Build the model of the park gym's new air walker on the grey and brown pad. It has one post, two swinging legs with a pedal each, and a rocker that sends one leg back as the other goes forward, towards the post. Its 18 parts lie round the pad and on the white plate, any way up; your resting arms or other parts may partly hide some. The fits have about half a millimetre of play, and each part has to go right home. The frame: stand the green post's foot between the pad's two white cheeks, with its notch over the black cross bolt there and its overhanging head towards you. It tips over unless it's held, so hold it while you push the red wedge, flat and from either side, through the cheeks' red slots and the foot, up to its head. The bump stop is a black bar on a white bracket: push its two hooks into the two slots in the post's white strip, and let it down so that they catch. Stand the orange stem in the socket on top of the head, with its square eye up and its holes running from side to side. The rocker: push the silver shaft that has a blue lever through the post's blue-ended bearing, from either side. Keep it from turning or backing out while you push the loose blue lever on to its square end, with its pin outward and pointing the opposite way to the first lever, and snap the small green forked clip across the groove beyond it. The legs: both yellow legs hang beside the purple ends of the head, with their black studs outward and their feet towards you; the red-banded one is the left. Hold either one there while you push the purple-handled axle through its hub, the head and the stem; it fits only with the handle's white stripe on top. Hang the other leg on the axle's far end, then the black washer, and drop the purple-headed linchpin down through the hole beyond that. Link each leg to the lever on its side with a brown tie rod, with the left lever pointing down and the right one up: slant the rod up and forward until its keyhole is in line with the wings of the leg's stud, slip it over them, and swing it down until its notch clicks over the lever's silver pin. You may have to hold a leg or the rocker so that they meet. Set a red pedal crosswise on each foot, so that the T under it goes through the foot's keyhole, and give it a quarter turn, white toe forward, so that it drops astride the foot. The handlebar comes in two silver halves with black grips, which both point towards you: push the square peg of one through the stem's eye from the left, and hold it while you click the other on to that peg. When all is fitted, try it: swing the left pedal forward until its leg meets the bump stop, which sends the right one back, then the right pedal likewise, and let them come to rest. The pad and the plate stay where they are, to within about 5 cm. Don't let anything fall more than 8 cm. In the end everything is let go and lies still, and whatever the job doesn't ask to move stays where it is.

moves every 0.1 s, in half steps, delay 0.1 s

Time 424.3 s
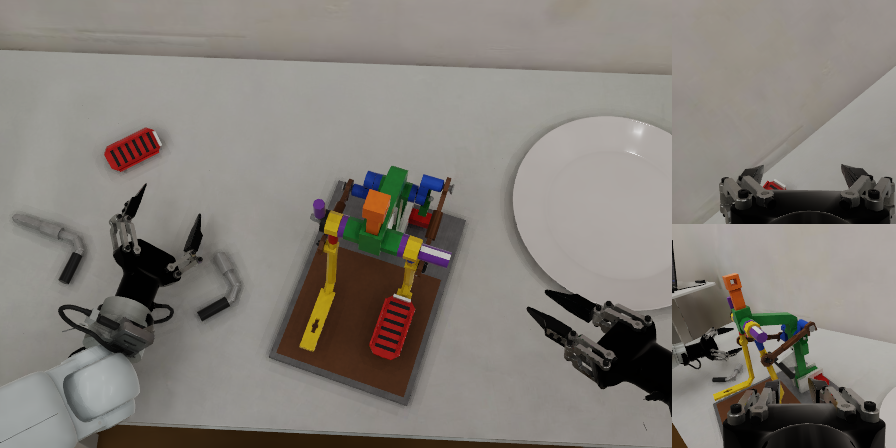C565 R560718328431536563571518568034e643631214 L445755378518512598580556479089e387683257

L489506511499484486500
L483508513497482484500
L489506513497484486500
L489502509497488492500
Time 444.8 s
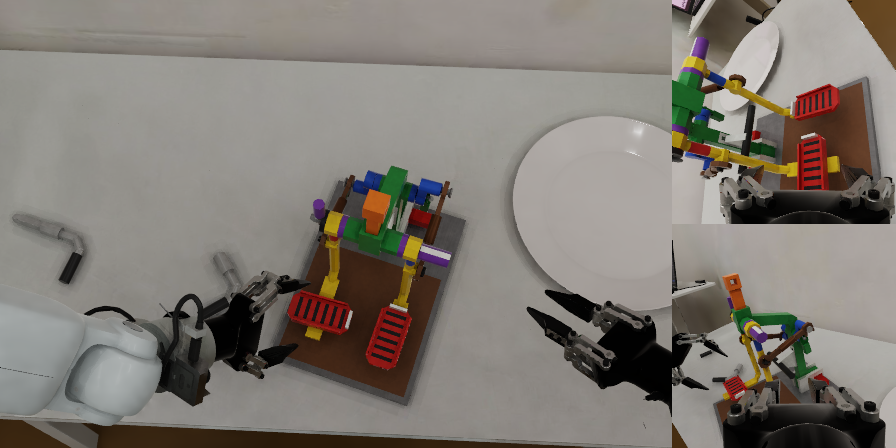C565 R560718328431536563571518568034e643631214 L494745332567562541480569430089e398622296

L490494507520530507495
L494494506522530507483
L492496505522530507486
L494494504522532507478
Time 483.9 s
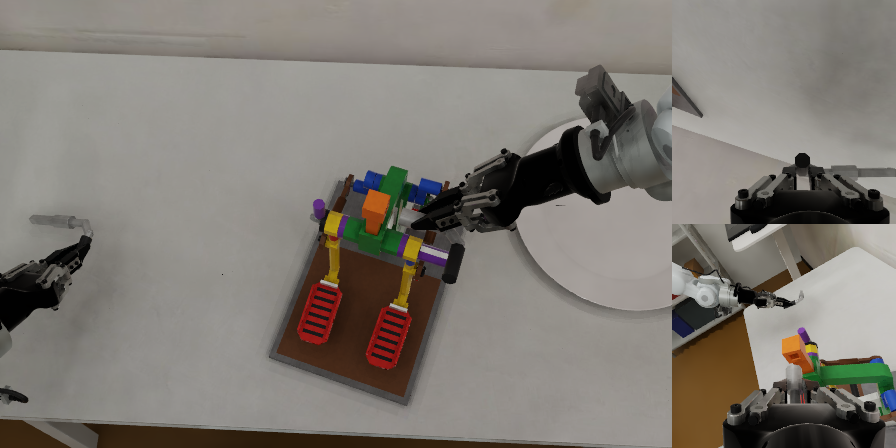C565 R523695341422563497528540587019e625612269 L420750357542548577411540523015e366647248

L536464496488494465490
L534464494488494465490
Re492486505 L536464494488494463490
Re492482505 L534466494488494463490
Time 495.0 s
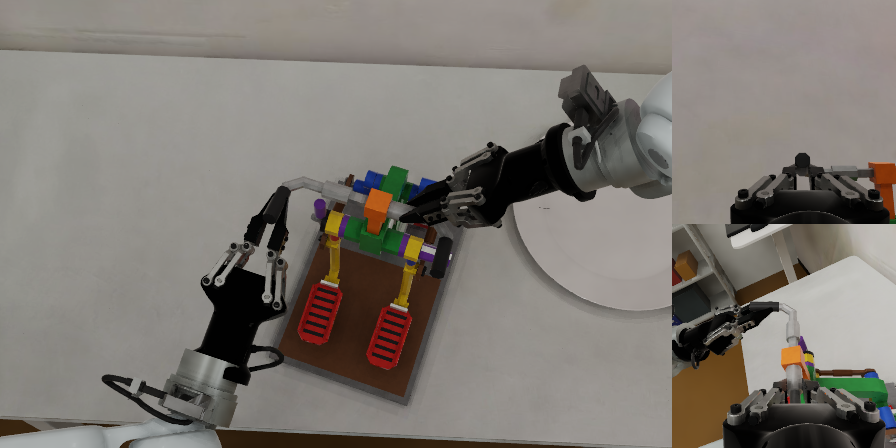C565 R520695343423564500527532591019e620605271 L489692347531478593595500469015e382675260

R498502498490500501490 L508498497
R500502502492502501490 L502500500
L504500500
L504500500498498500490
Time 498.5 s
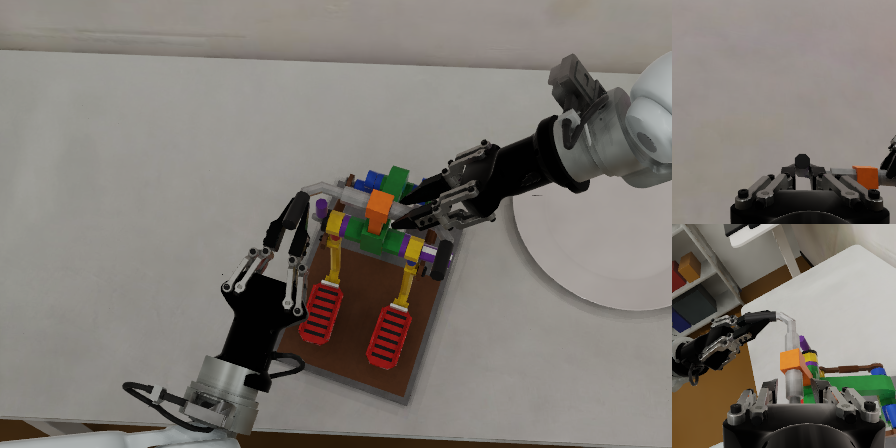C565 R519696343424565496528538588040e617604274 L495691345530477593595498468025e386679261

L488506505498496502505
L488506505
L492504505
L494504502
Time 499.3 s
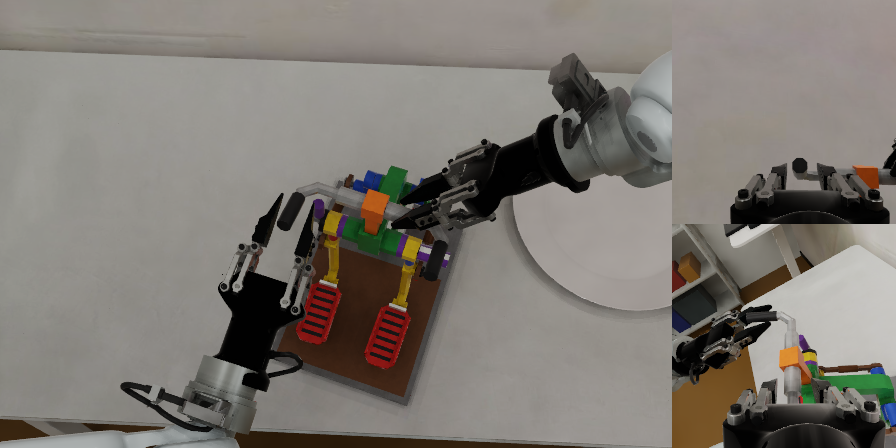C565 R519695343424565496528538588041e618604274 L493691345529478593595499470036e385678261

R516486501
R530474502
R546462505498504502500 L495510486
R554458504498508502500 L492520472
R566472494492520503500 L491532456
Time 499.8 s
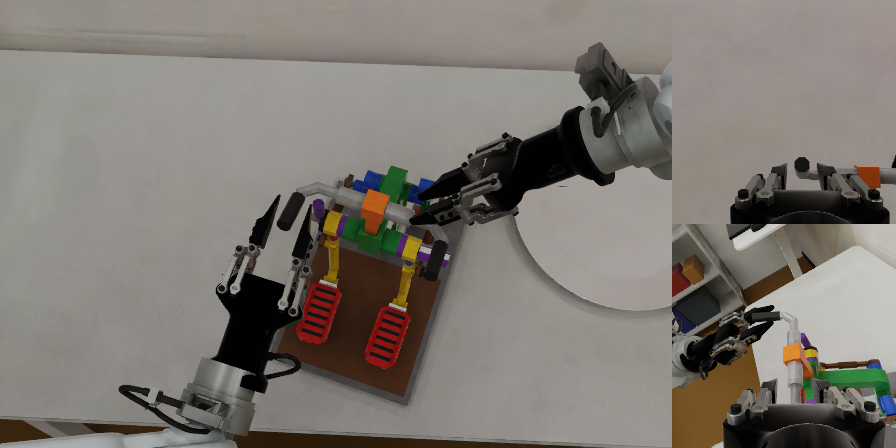C565 R525690343424564495529540587041e620603270 L492692344529478593595499470036e385678260

R569486481488530505500 L489536453498504500500
R551496481490522505500e532492446 L494528466
R534518474490520503500e523494456 L501528482492508507500
R526540464488522501500 L509532489489514509500e479480487
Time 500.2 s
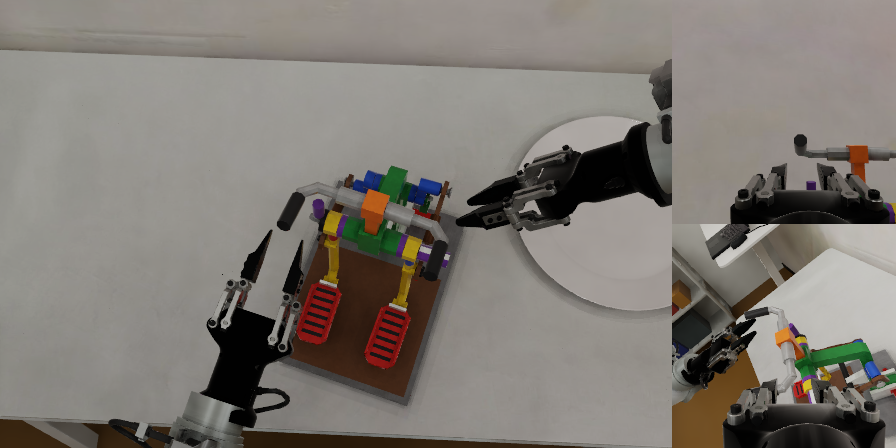C565 R536688340422563503541547578041e627603259 L491698337531480593595499468036e383678257

R525550456488522503500 L507530491489516511500
R504552464488524503500 L509530491489516511500
R480556469486524503500e507504487 L509532491489518511500
R470560464486522503500e498498502 L509534489487518511500
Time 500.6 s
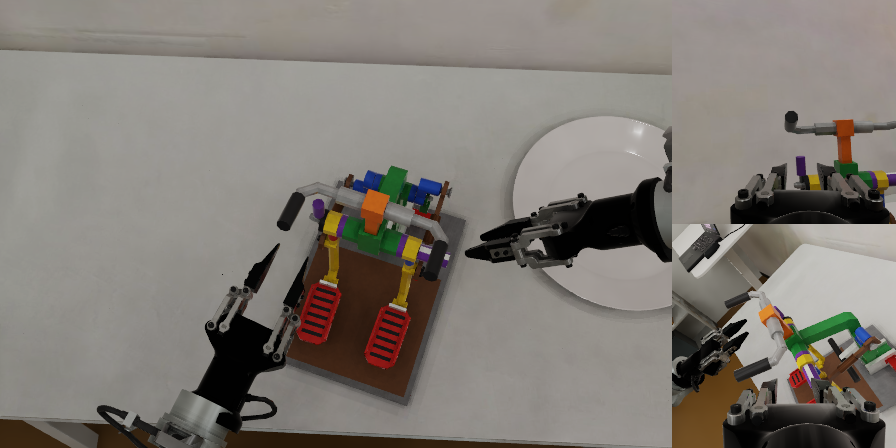C565 R538698334423562512553553566041e632606252 L492705336543491590590503458036e379673255

R470564464486522499473 L507536489487518511500
R464560464484522499473 L509534489487520511500
R464556464484520501480 L507534491489518511500
R465558462484522501480 L505534492489518511500
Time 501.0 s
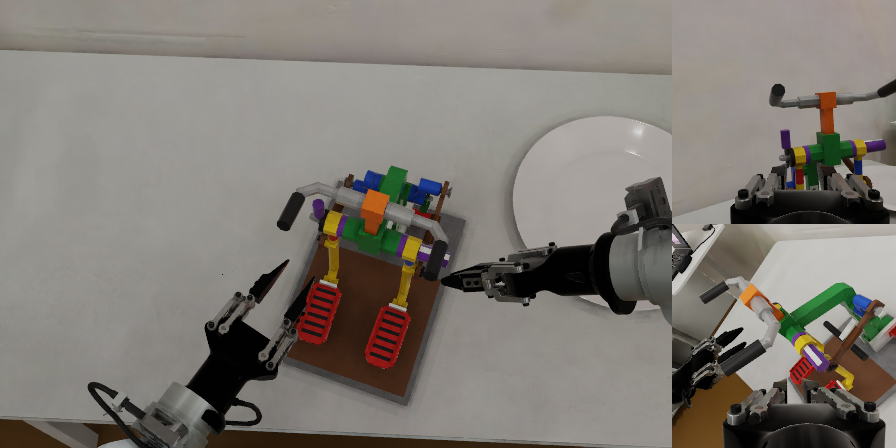C565 R532709329425564519563559550017e632606253 L494713334555503584584506445036e375666254

R463560462484524499485 L507542489485520513500
R465552462486520499493 L503534492487516511500
R465552460484520499500 L503534492489518511481
R463554462482524497500 L505542488485522513481
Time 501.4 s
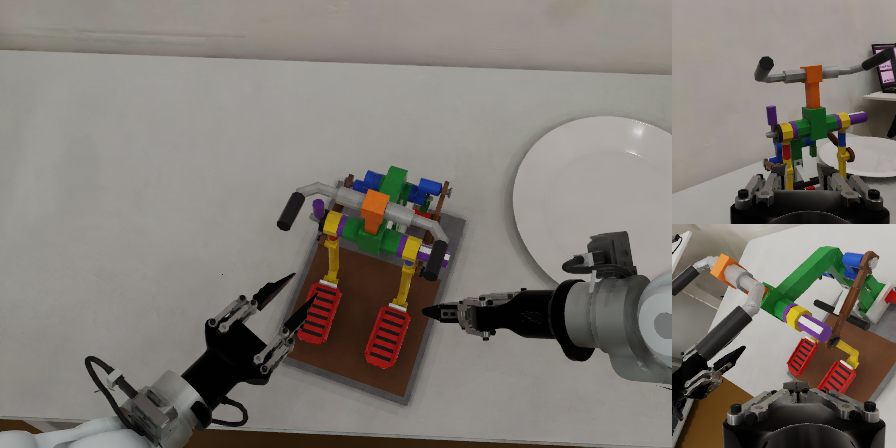C565 R526720324429566525570563533000e631610256 L495721331564516575575506434034e373662254

R468546464486518497500 L500534494489516511487
R465544460486518499500 L502532494489516511479
R465550460482524497500 L505542488483522513482
R469542460484518497500 L500530496489516509490
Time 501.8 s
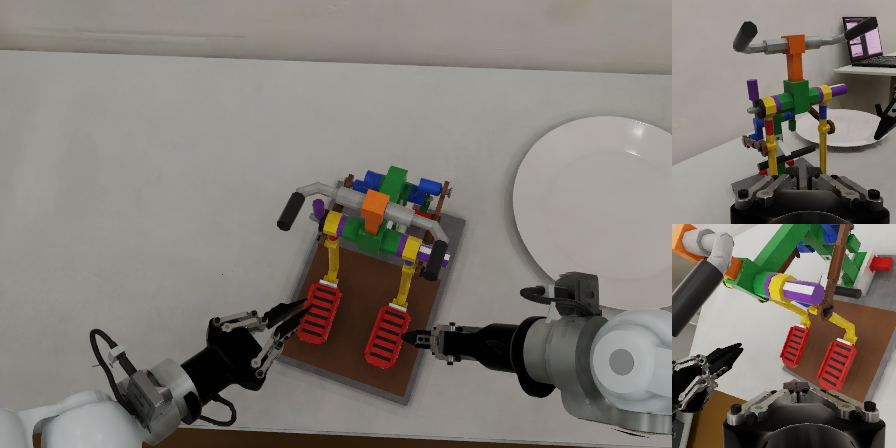C565 R521729319435570530576564513000e629613262 L496729329572529563564504424005e372659255

R465542460484518497500 L500530496489516509500
R465548460482524497500 L503544486483522513500
R469538460486516497500 L502530494489516509500
R469538460486516497500e490548525 L502530496489516509500
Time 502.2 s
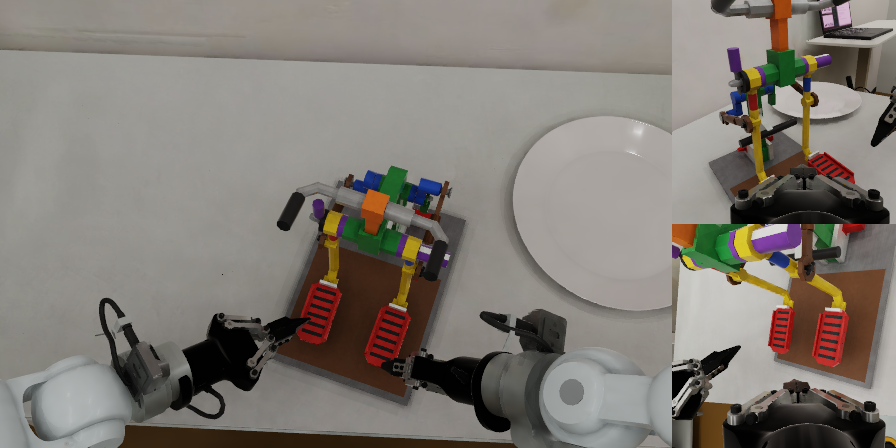C565 R516738313442575531578563493000e625618270 L496736327577540549554501416000e372657257

R467544462482524495500e488566527 L503544486481524513500
R467540456482520497500 L503546490479526515500
R470528464488514499500 L501546490479526515500
R485514481494506500500e502542498 L501544488481524513500
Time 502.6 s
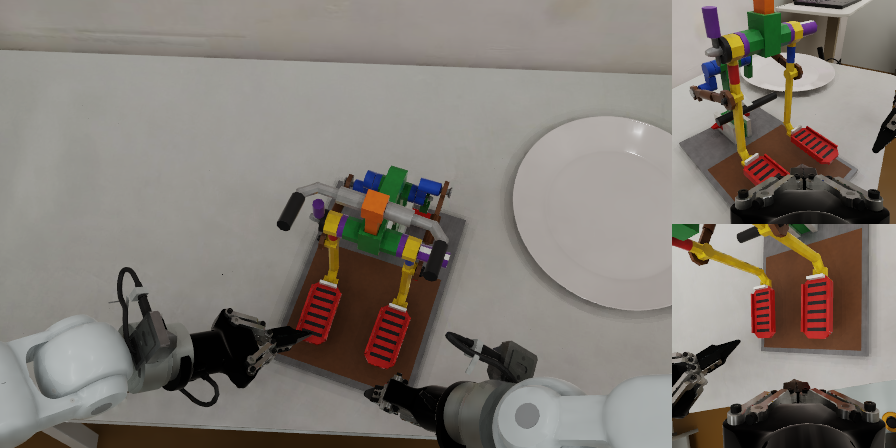C565 R512746307449580532577559475000e623627274 L497745324579553530539493408000e375657262

R491506489e515538483 L497538492483520513500
L498528494487514511500
L500522498490512507500
L501522492490512507500
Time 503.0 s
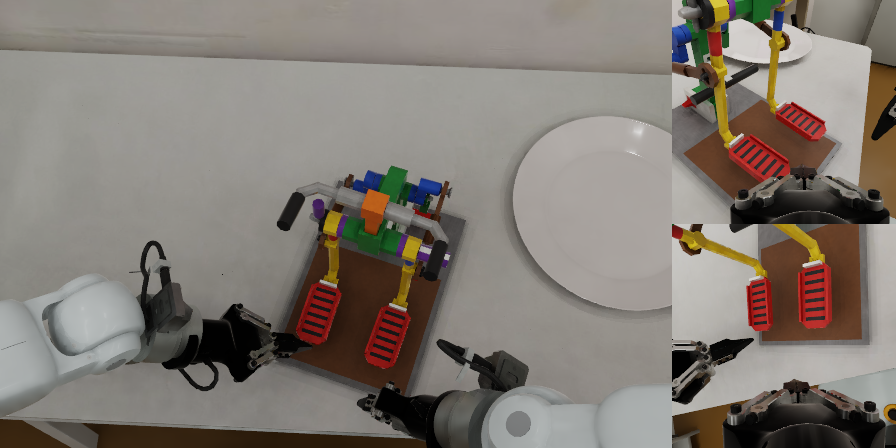C565 R510747305449581530577558474000e623632273 L497751322577562513528485405000e379658269

Re513526483 L500520494490510507500
Re515532479 L502516496492510505500
L500512498494508504500
L500514498496506504500
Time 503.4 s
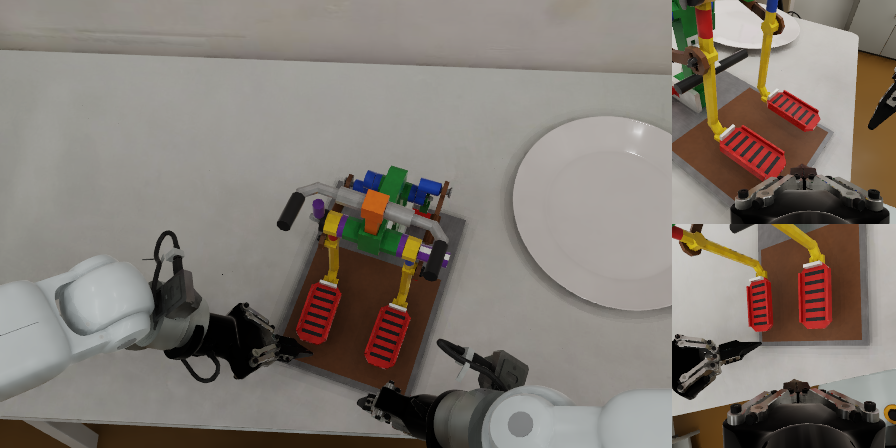C565 R510747305449580531577559473000e625635271 L497755321576565503522479405000e382659273

L502514498494508504500
Re511524483 L502516496494508504500
Re511524483 L502508502
L500504498
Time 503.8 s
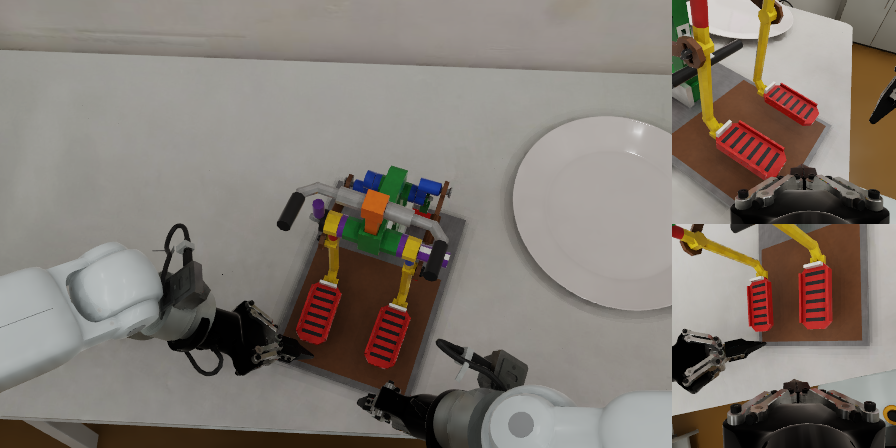C565 R510747305449581531577558474000e626636270 L497757320574567498518477404000e384660276

hold
hold
hold
hold
hold
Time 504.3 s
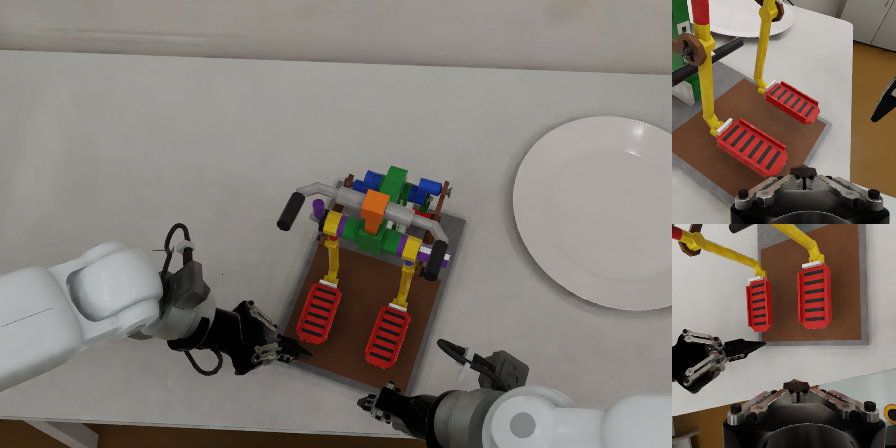C565 R510747305449581531577558473000e626638269 L497757320574568498518477404000e384660276

hold
hold
L505512514
L510524527
L508526534500500502500
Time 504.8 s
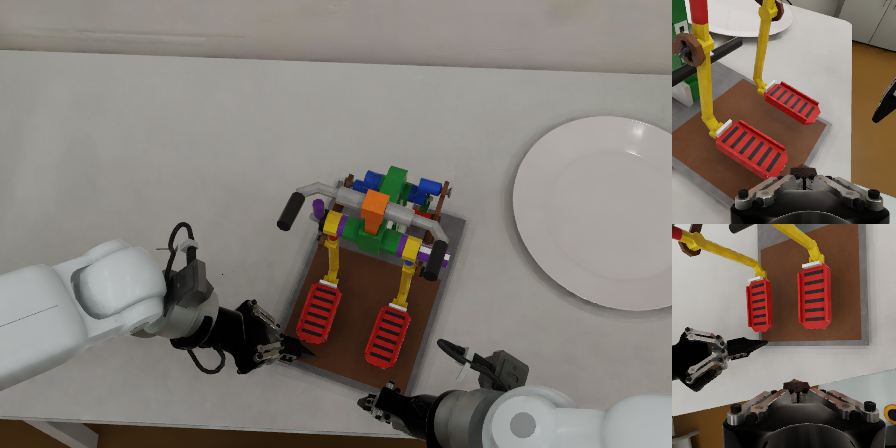C565 R510747305449581531577558473000e626638269 L498758322574567497517477404000e386661277

L502522530
L504520532
L506520536
L504512524
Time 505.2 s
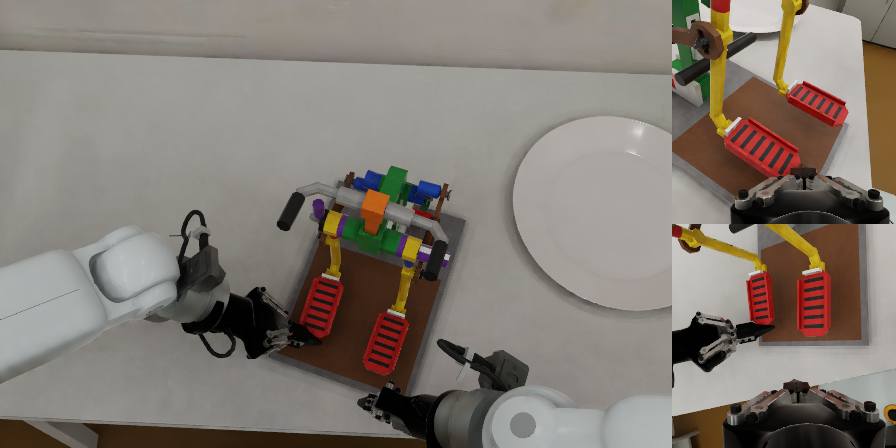C565 R510747305449581531577558473000e626638269 L500763327573568497517477404000e390663281

L501510522
L504508524
L506508524
L501506518
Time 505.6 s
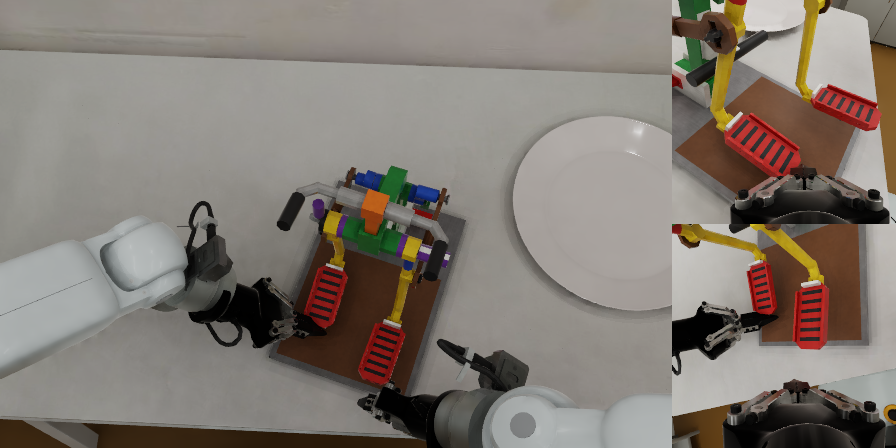C565 R510747305449581531577558473000e626638269 L501765331573568496517477404000e394665283

L501504516
L503504518
L505504518
L503504518
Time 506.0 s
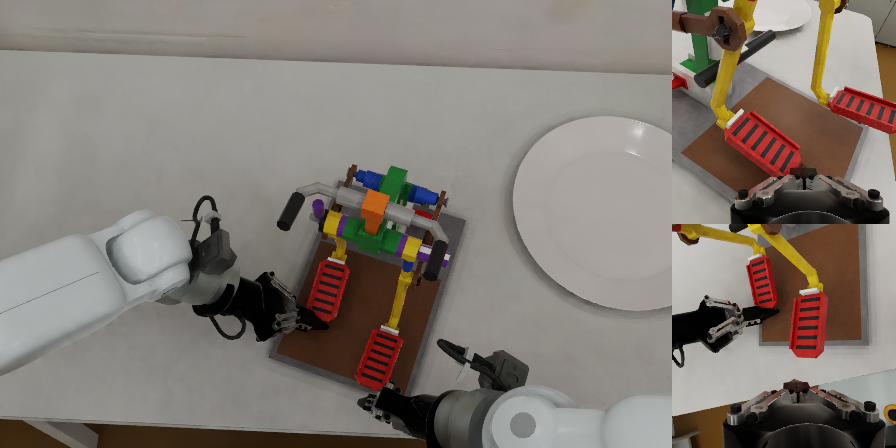C565 R510747305449581531577558473000e626638269 L502766333573568496517477404000e396666285

L501502516
L501500512
L499498508
L500498506
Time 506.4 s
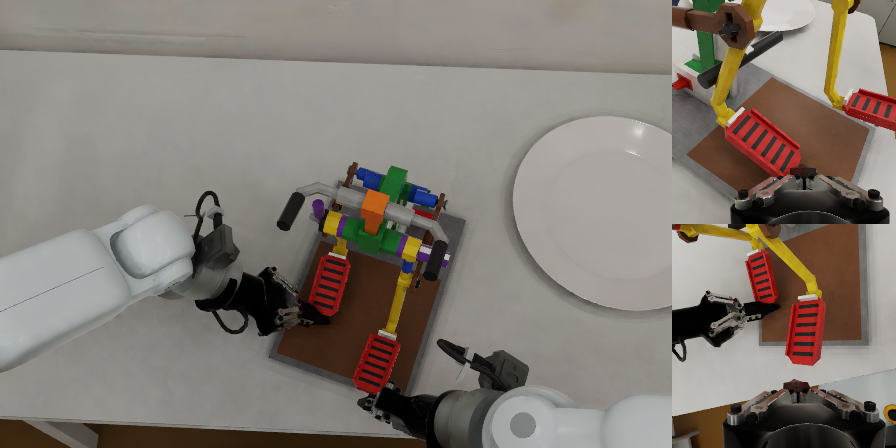C565 R510747305449581531577558473000e626638269 L502767335573568497517477404000e397666286

L500498506
L500498506
L500498504
L500498504
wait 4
R501516510 L493494488
R501532522502502500500 L486488473502502500500
R504542530 L483486459
R506544532 L487486453
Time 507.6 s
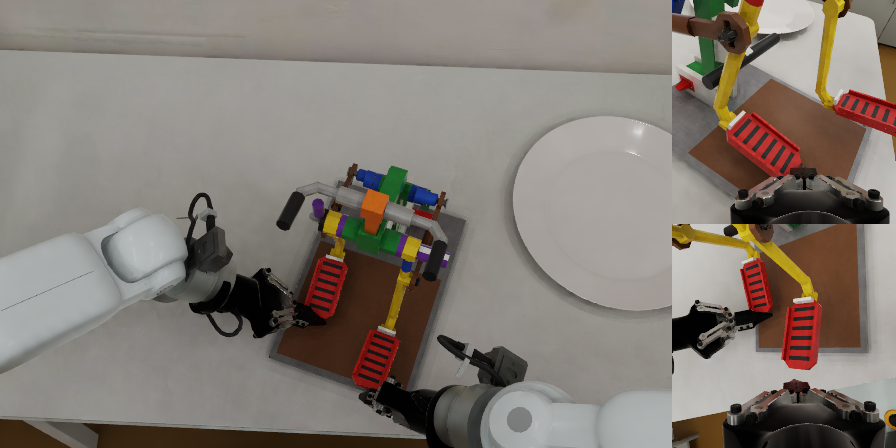C565 R511751308450580532576559473000e625640270 L500765333573568498518478404000e394665284

R512542535e496532500 L487484451
R513540539e498534496 L487482449
R512532535 L484472441
R510524529 L484464435
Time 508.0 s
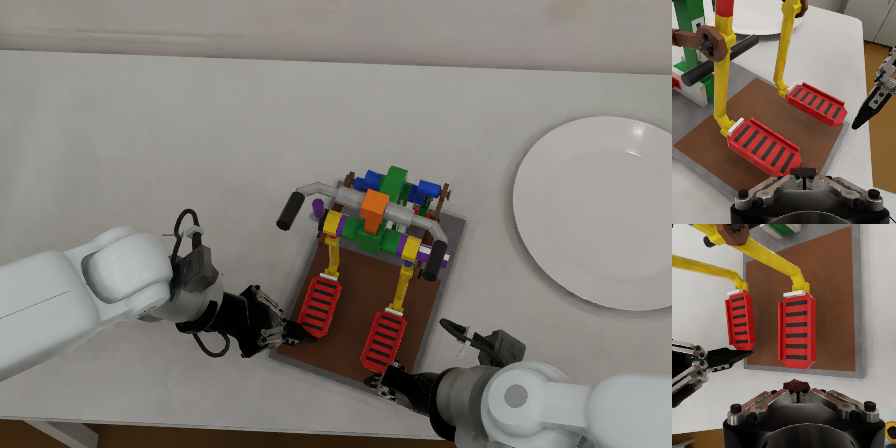C565 R513759315450580532577558473000e624644271 L497760326573568498518478404000e388662279

R503512518 L488470447
R503510518 L491466449
R503512520e500516496 L486456447
R505512520e500520494 L487456449
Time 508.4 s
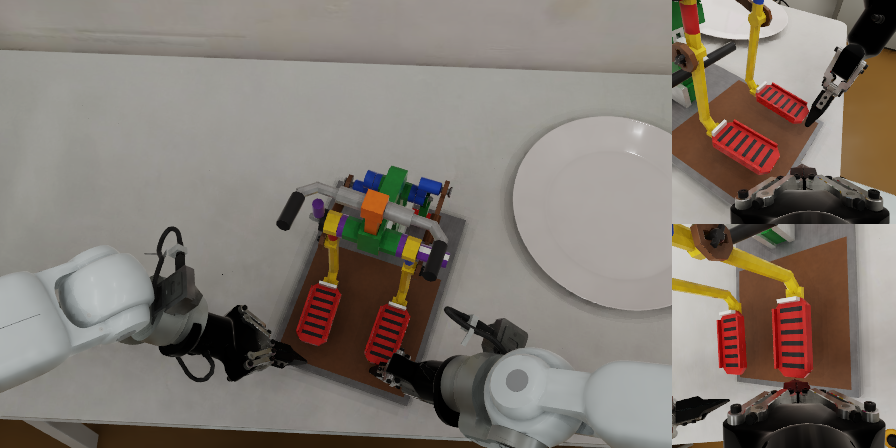C565 R514762319450580532577558473000e623646271 L494753317573568498518478404000e381657273

R507512520 L482454465
R507512520 L472454478
R505510522 L467458488
R501506514 L481474487498500500500
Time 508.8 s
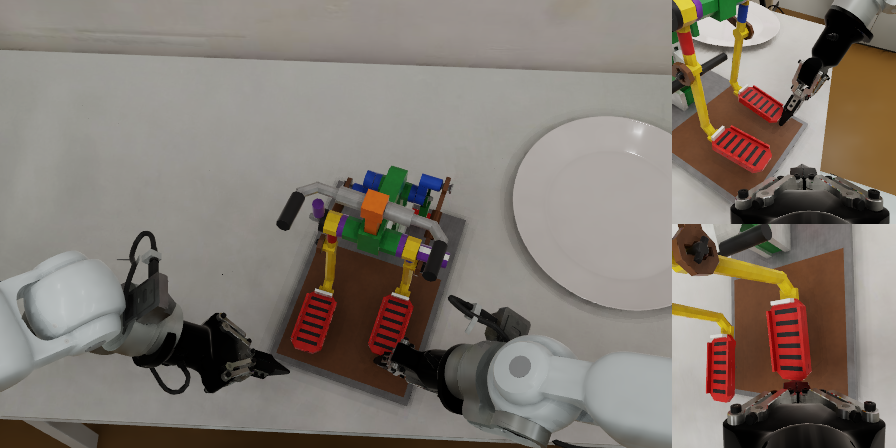C565 R516764323450580532577558473000e623648271 L489744312573568498517478404000e375651266

R501506514 L485480489
R501506516e500516496 L485482489
R503506518e500518494 L484482493
R505506516 L487486493
